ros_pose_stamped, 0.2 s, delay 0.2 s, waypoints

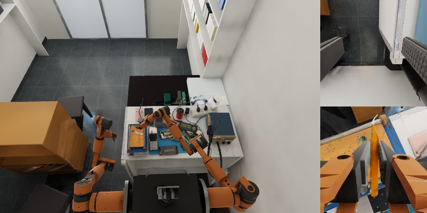R 561 173 178, 17 48 -86, 93 -36 -1, 11. L 456 392 161, 1 0 -100, -1 -100 0, 72. Camera -88 42 1437, 55 -3 -83, -4 -100 2
right_pose: {position: {x: 0.5610, y: 0.1730, z: 0.1778}, orientation: {x: -0.794, y: -0.546, z: -0.216, w: 0.156}}
right_gripper: {position: 0.0109}
left_pose: {position: {x: 0.4559, y: 0.3919, z: 0.1609}, orientation: {x: -1.000, y: 0.005, z: -0.003, w: 0.001}}
left_gripper: {position: 0.0723}

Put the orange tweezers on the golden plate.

right_pose: {position: {x: 0.5628, y: 0.1727, z: 0.1608}, orientation: {x: -0.793, y: -0.548, z: -0.215, w: 0.154}}
right_gripper: {position: 0.0067}
left_pose: {position: {x: 0.4563, y: 0.3921, z: 0.1614}, orientation: {x: -1.000, y: 0.005, z: -0.003, w: 0.001}}
